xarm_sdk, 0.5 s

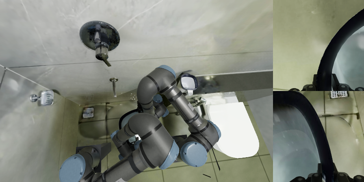R 335 -67 334, -13 54 -83, 99 3 -13, 18. L 16 -40 331, -8 0 -100, 99 7 -8, 28. Camera 142 11 1489, 33 -8 -94, -10 -99 5
right.set_servo_cartesian([335.4, -67.0, 334.2, -170.8, -32.5, 86.9])
right.set_gripper_position(177)
left.set_servo_cartesian([16.0, -40.0, 331.5, -175.6, -0.5, 94.1])
left.set_gripper_position(268)

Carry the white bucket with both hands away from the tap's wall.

right.set_servo_cartesian([213.9, 7.8, 333.7, -170.7, -32.6, 100.9])
right.set_gripper_position(4)
left.set_servo_cartesian([-102.7, -43.3, 333.3, -175.5, 0.0, 108.2])
left.set_gripper_position(4)
